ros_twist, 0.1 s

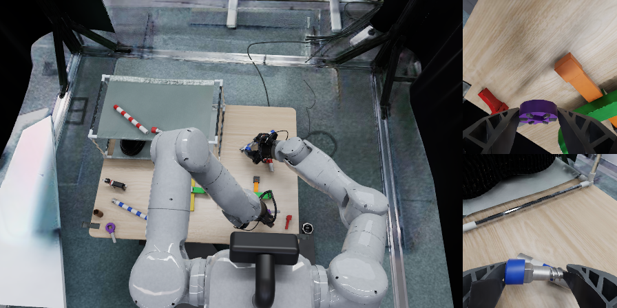R 536 2 50, 40 62 -68, 84 -54 0, 56. L 268 -55 67, 18 -35 -92, 72 69 -13, 34. Camera -23 53 1304, 38 2 -92, 5 -100 0

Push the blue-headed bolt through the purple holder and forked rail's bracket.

right_twist: {linear: {x: -0.116, y: 0.040, z: -0.008}, angular: {x: -0.02, y: 0.03, z: 0.69}}
right_gripper: {position: 0.046}
left_twist: {linear: {x: 0.000, y: 0.000, z: 0.000}, angular: {x: 0.00, y: 0.00, z: 0.00}}
left_gripper: {position: 0.021}
